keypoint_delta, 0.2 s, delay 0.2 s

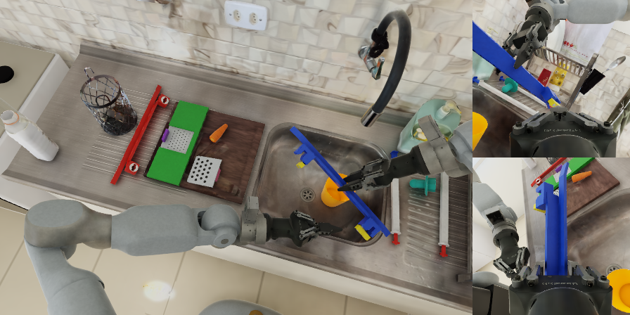R 271 748 264, -77 63 -9, 39 58 72, 38. L 254 775 156, 100 5 -2, 0 -44 -90, 0. Camera 1025, 0 91 41, 100 0 0

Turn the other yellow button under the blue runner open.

R500500500515522527485478473 L527502490500500488501504496
